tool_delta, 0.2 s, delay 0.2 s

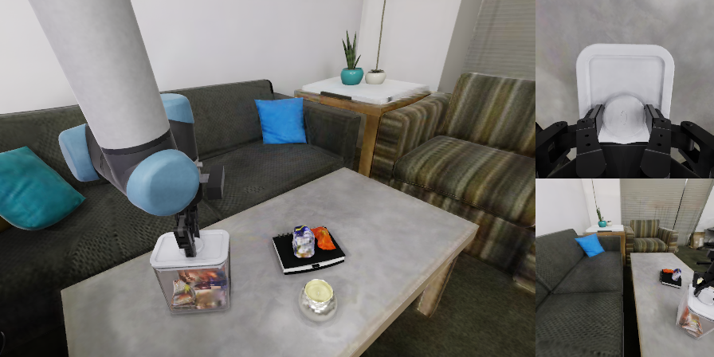R -169 398 456, -1 100 0, 9 0 -100, 46. Camera 576, -1 48 88, 100 2 0

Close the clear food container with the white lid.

R494519497500500500460
